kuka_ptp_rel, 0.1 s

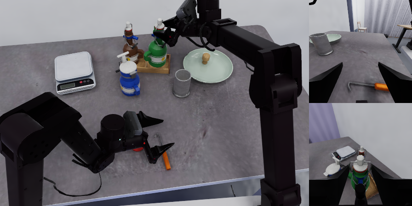R joints 11 128 110 -7 -44 -20, 576 -73 217, 49 81 -31, 86 -52 1, 56. L joints -43 116 34 66 30 10, 260 -54 58, 26 -94 -23, -97 -26 0, 87. Camera -117 14 717, 60 -6 -80, -10 -100 0

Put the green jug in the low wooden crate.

R: PTP_REL {A1 -0.23, A2 1.98, A3 2.92, A4 -0.76, A5 0.10, A6 0.06}
R: GRIP(15.5)
L: GRIP(87.8)
